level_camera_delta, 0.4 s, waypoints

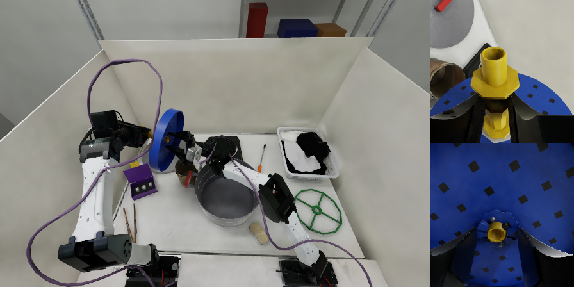R -192 507 455, -92 -38 -10, 29 -82 50, 51. L -289 492 488, -1 54 84, 31 -80 52, 24. Camera 873, -2 76 65, 100 2 0

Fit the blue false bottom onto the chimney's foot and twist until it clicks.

R501501507464497512459 L503502506530510491476
